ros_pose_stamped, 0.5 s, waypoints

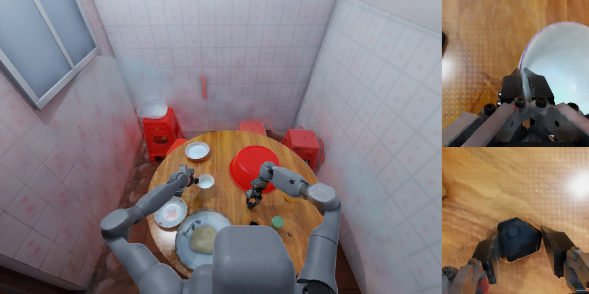R 533 -105 30, -21 26 -94, 78 62 0, 44. L 671 238 73, 54 -21 -81, -1 -97 24, 5. Camera -75 57 1192, 69 2 -72, 3 -100 0
right_pose: {position: {x: 0.5333, y: -0.1045, z: 0.0298}, orientation: {x: -0.428, y: -0.887, z: -0.074, w: 0.155}}
right_gripper: {position: 0.0437}
left_pose: {position: {x: 0.6713, y: 0.2381, z: 0.0728}, orientation: {x: 0.952, y: 0.027, z: 0.282, w: 0.116}}
left_gripper: {position: 0.0050}

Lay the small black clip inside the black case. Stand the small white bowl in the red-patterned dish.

right_pose: {position: {x: 0.5059, y: -0.1037, z: 0.0502}, orientation: {x: -0.540, y: -0.823, z: -0.097, w: 0.147}}
right_gripper: {position: 0.0000}
left_pose: {position: {x: 0.6423, y: 0.2758, z: 0.1066}, orientation: {x: 0.949, y: -0.048, z: 0.277, w: 0.141}}
left_gripper: {position: 0.0000}
